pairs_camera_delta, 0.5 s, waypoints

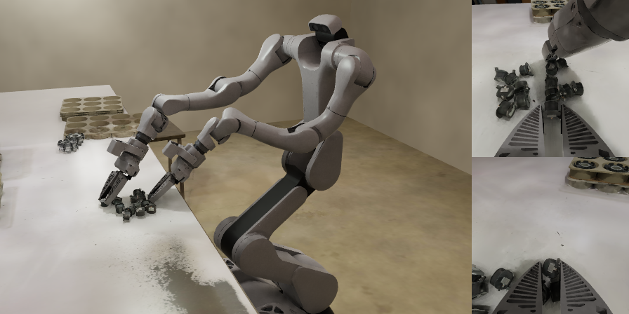R -466 149 1885, -50 86 -11, -62 -27 73, 33. L -300 142 1912, -69 71 11, -20 -34 92, 34. Base. Camera 814, 0 -94 -34

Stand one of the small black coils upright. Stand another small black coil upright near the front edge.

R: position x=+2 y=-3 z=+0 rotation rx=+0.4 ry=+0.2 rz=-0.5 grip=-4 | L: position x=+2 y=-1 z=-1 rotation rx=-0.1 ry=+0.1 rz=-0.5 grip=-5
